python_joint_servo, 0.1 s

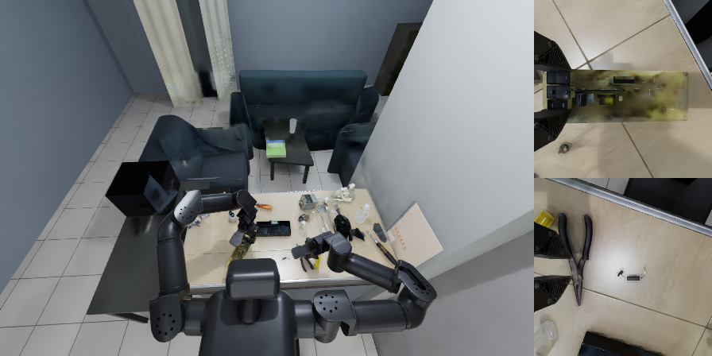R joints -74 -86 86 -147 2 36 63, 324 -240 105, 17 16 -97, 91 36 22, 19. L joints -118 15 -130 -88 -7 -50 -50, 392 67 99, -3 8 -100, 44 90 6, 43. Camera -90 -58 1208, 64 2 -77, 2 -100 -1
right.servo_j([-1.284, -1.508, 1.493, -2.567, 0.034, 0.637, 1.103])
right.gripper.move(0.019)
left.servo_j([-2.054, 0.257, -2.269, -1.532, -0.128, -0.866, -0.871])
left.gripper.move(0.043)

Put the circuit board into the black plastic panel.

right.gripper.move(0.020)
left.servo_j([-2.055, 0.263, -2.299, -1.532, -0.002, -0.745, -0.926])
left.gripper.move(0.026)
